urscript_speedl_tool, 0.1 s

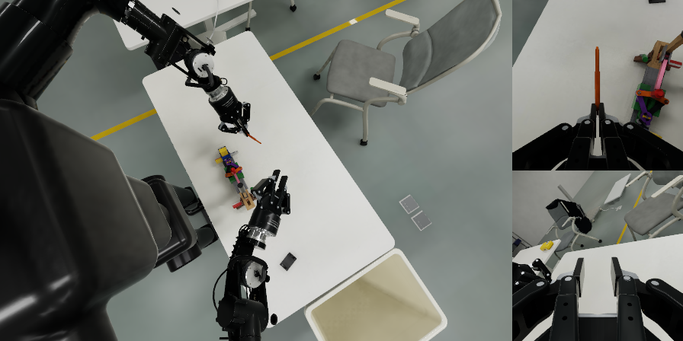R 67 568 119, 34 22 91, 68 61 -40, 31. L -36 653 292, 44 82 -37, -69 5 -72, 6. Camera 846, 0 97 23, 100 0 0

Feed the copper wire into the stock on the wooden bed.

speedl(in_tool([-0.009, 0.016, -0.020, -0.02, -0.17, -0.15]), a=5) # right
rq_move(163) # right
speedl(in_tool([-0.124, 0.024, 0.011, -0.06, -0.14, 0.15]), a=5) # left
rq_move(255) # left
